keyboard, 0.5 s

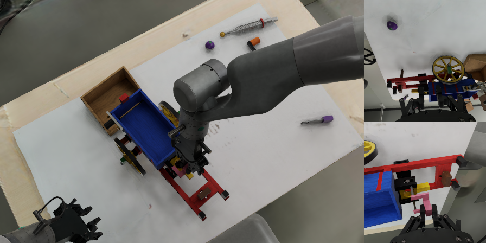R 12 870 185, -7 94 -32, 65 -20 -73, 12. L -188 845 74, 38 86 33, -65 0 76, 21. Camera 1038, 0 95 31, 100 0 0

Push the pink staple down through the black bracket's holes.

R> f7 x12 L> x1
